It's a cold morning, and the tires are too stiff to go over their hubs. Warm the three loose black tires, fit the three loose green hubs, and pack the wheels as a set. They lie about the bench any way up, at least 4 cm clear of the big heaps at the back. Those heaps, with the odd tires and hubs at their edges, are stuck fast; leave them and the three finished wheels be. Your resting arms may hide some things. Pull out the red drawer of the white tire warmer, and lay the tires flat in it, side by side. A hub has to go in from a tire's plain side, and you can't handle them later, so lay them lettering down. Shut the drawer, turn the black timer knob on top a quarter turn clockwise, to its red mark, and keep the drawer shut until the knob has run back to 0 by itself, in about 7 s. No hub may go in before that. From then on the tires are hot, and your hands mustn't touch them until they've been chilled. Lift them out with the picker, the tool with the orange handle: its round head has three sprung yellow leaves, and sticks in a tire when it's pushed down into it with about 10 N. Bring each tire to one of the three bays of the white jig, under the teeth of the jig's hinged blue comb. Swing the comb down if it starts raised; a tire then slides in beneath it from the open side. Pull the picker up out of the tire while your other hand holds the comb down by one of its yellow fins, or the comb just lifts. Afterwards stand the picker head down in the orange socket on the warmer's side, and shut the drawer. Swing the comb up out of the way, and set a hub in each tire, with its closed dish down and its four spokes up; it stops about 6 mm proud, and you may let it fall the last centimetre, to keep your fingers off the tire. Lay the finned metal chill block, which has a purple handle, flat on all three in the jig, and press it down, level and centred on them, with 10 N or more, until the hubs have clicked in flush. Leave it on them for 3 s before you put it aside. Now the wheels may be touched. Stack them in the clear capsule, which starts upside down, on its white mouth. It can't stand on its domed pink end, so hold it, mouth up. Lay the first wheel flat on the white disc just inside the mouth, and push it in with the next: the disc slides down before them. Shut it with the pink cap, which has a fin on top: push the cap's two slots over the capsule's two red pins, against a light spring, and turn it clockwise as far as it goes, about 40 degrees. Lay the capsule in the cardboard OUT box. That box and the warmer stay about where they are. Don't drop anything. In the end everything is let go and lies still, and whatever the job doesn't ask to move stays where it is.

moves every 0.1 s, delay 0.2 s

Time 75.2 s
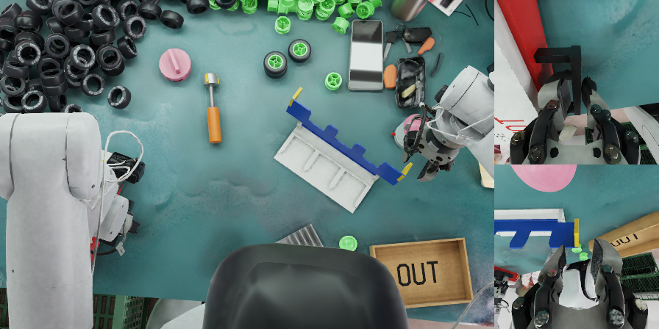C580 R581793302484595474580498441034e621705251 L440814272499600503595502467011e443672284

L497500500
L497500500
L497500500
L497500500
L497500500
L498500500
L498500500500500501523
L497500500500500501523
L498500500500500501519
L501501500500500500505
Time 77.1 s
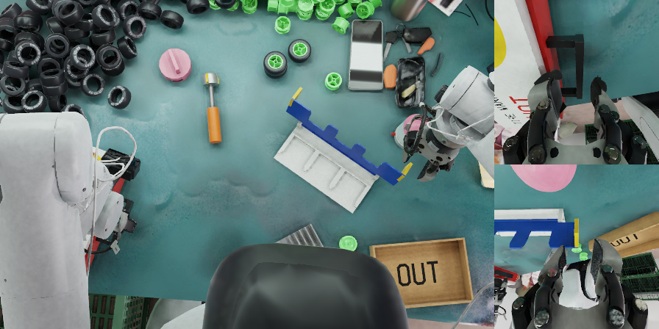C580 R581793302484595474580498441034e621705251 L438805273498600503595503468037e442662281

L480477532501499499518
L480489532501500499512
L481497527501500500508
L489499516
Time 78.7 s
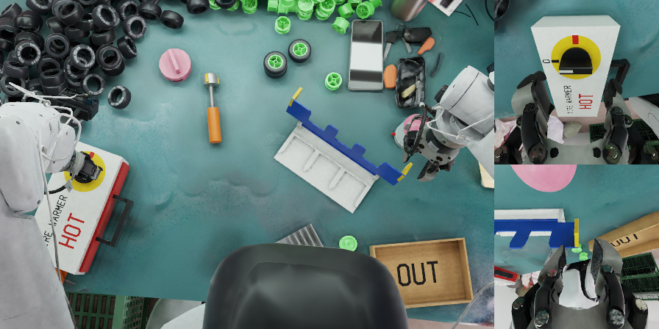C580 R581793302484595474580498441034e621705251 L421791297497600504595504468070e432653276

L501501498
L501501498
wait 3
L501505499
L501508500
L501510500
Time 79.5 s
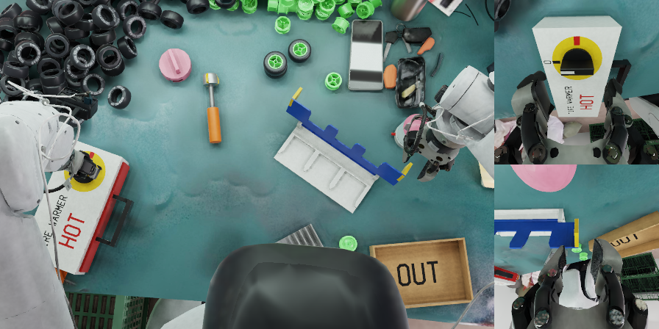C580 R581793302484595474580498441034e621705251 L421792298498600504595503468070e431654277

L501510501
L501511500
L501510501
L500508501
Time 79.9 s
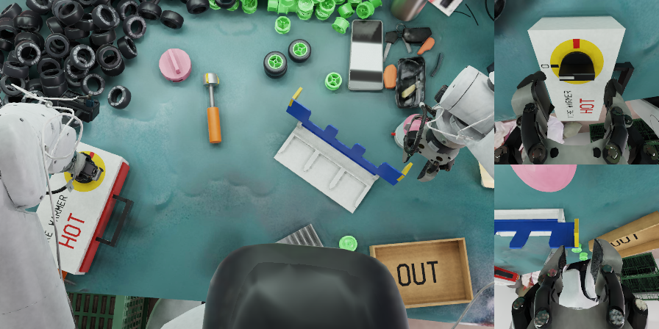C580 R581793302484595474580498441034e621705251 L421796297498600503595503468070e431657278

L500507501
L501508501
L501508500
L501505501
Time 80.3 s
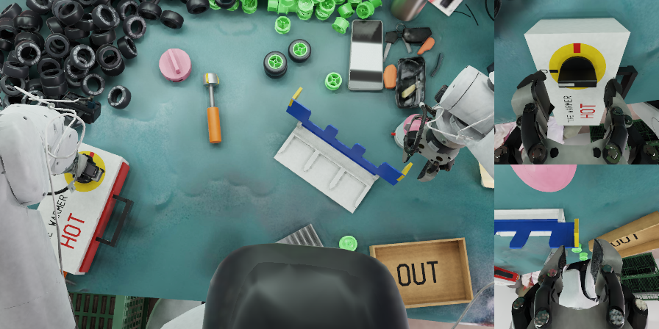C580 R581793302484595474580498441034e621705251 L421799297498600503595503467070e431660279

L501502501500500500460
L501501501500500500460
L501501500500500500460e495500499
L500501500500500500460e495500499
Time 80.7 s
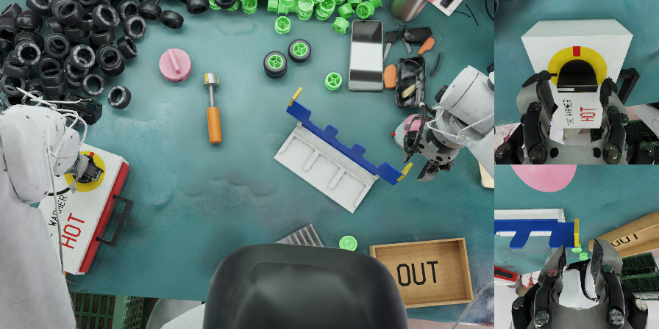C580 R581793302484595474580498441034e621705251 L421800297498600503594503467056e431661280

L501500501500500500460
L501500500500500500460
L500501500
L500501501
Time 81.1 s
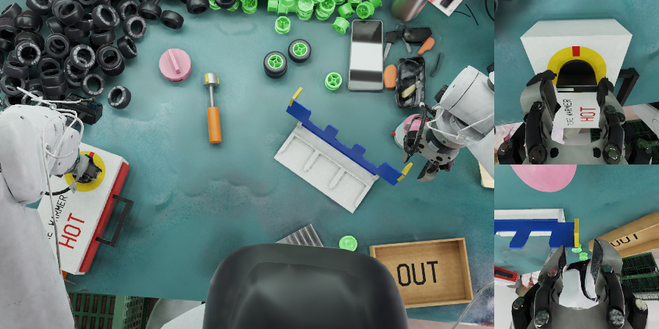C580 R581793302484595474580498441034e621705251 L421800297498600503594503467051e430661280

L501501500
L501501500
L500501500501508500490
L500501500501515500490
L500500501500526500490
L501501500500534500490
L500501500500536500490e504501501
L501501500500536500490e500500500
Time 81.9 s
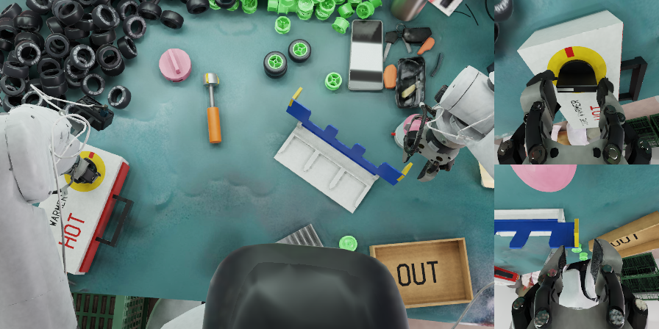C580 R581793302484595474580498441034e621705251 L420800297499600504581503441051e432661280

L501501500500535500490
L501501500500535500490
L501501500500536500490
L501501500500536500490e503501501
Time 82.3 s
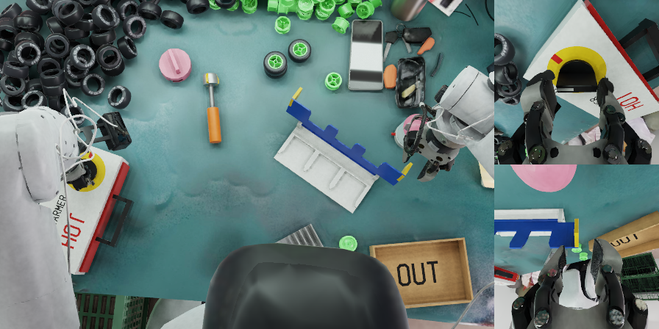C580 R581793302484595474580498441034e621705251 L418800297501600503545503411051e434661280

L501501500500536500490e500500500
L501501500500536499490
L501501500500528499490
L501501500500521500490
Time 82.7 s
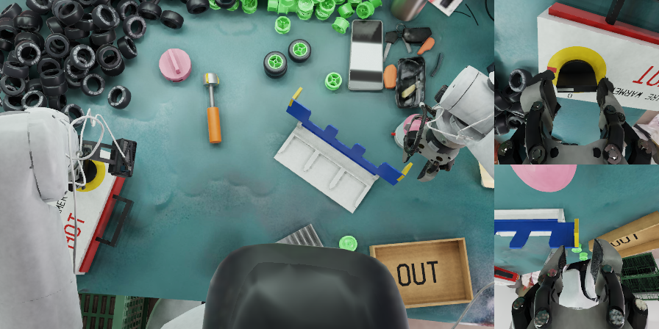C580 R581793302484595474580498441034e621705251 L415800298503600502486502401051e436662281

L501501500500511500490
L501501500500503500490e498500500
hold
hold
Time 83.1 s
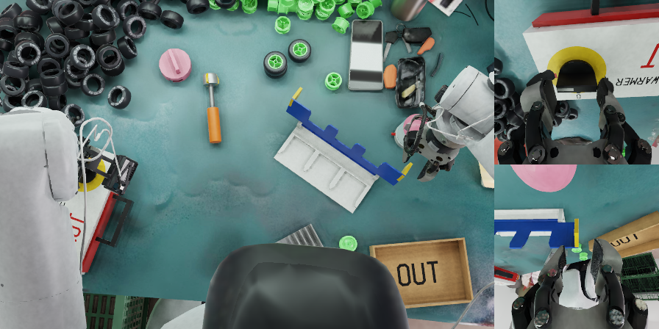C580 R581793302484595474580498441034e621705251 L415800298503600501463502407051e439662281

hold
hold
L501501500500500500521
L501501500500500500521
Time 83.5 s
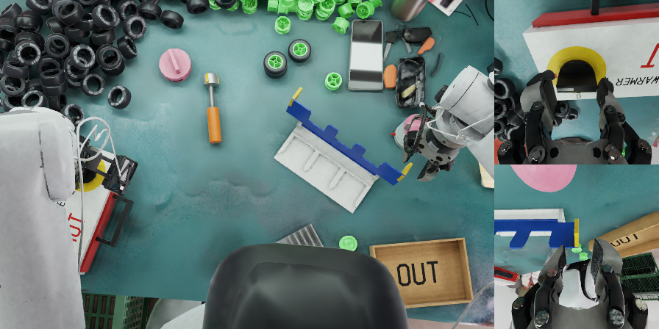C580 R581793302484595474580498441034e621705251 L415800298503600501462502407051e438662281

L501500500500500500518
hold
hold
hold
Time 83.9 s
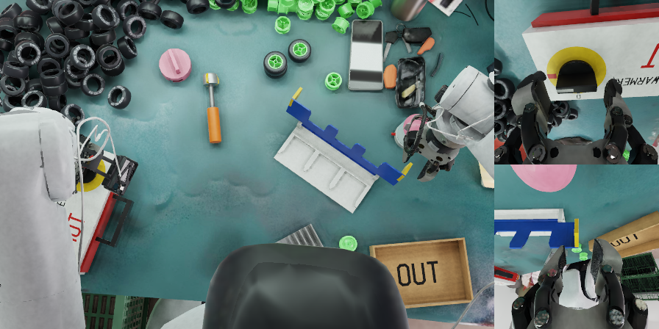C580 R581793302484595474580498441034e621705251 L414801298503600501462502407070e438662281

hold
L502486501
L503471501
L516475508504507502500
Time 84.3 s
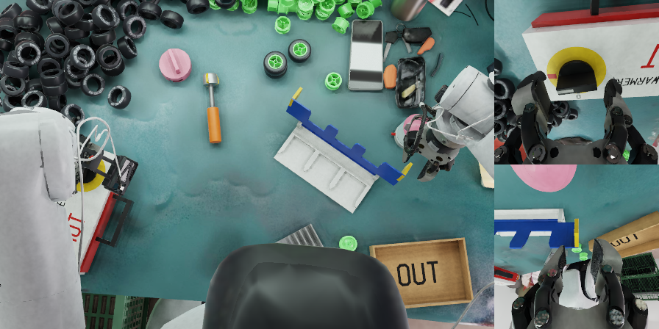C580 R581793302484595474580498441034e621705251 L415800298503600501463502407070e439661281

L528486513506513504500
L526494508503511502500e513492497
L525497510504511503495e510495498
L529500513505513504495
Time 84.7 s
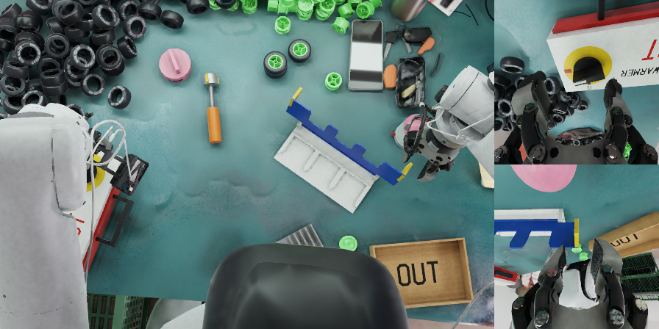C580 R581793302484595474580498441034e621705251 L421792301500600505453505412070e444654278

L531501511504512502500
L529502511504512503500
L531504513505514504500
L529505511504512503500
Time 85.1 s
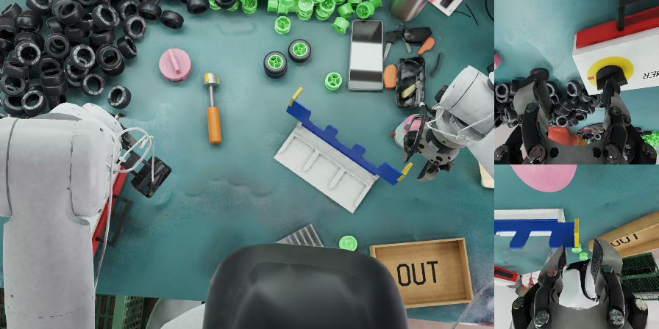C580 R581793302484595474580498441034e621705251 L431792307497599512440508421066e450654278

L527508512504512503494e512508502
L529509515505514504494e512510503
L528509512504512503500
L527511512504512503500
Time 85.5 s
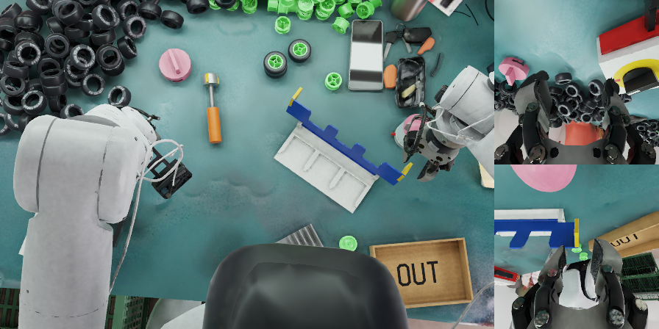C580 R581793302484595474580498441034e621705251 L441794313494598520426509433063e458656278

L528513515505514504500
L526512513504512503500e503514505
L526512513504512503494e497515506
L529513515505512503494
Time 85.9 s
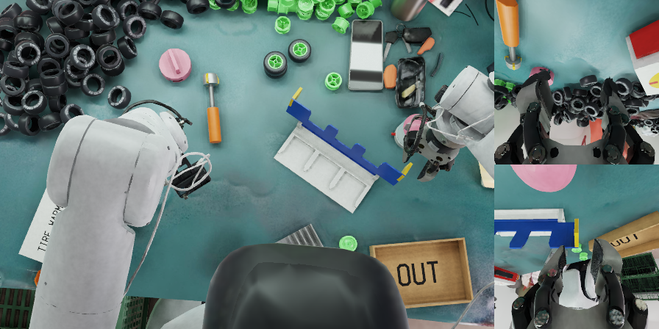C580 R581793302484595474580498441034e621705251 L451797319493596526416509446061e464660278

L527513512504511502500
L526513512504512503500e503518504
L525512514504513504500e499518505
L526512512503510502500
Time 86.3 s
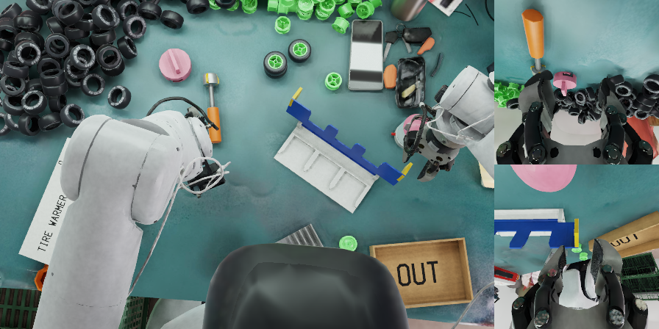C580 R581793302484595474580498441034e621705251 L462801326494594535407507464056e466667280

L515508507502506501500
L512506505502505501494
L512506506502506502494e493511504
L513506506502506502500e490511505
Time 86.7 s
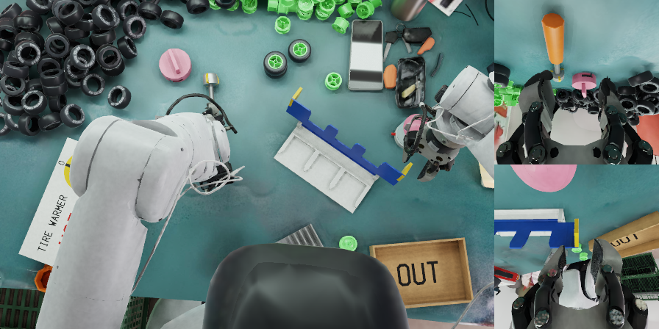C580 R581793302484595474580498441034e621705251 L470804331495592540403506476055e467672281

L511506504501503500500
L509505503501503500500
L507504503501503501500
L506504502501503501500e495507502
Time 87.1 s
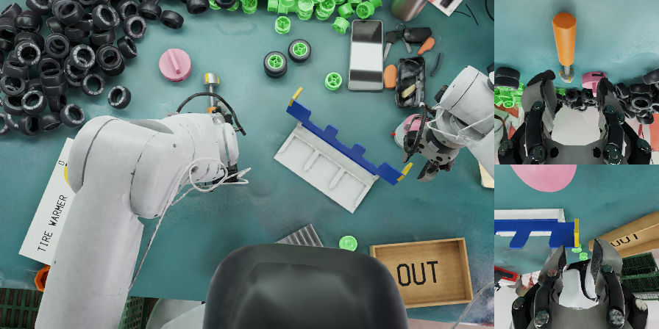C580 R581793302484595474580498441034e621705251 L474806333496591542402504483050e465675282

L506504503501504501500e492507503
L506504502
L505503501500501500500
L503502500
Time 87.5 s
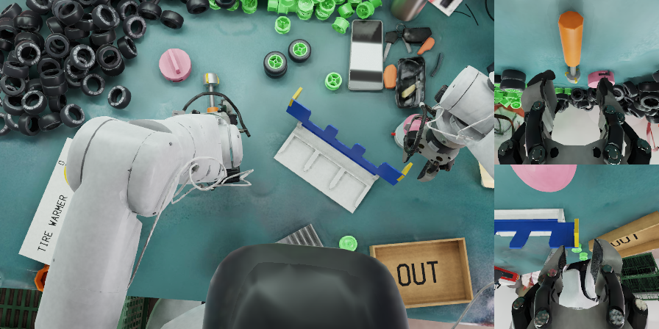C580 R581793302484595474580498441034e621705251 L477807335497590544401503488050e464678283

L502502499
L501502499
L501502499
L501501499
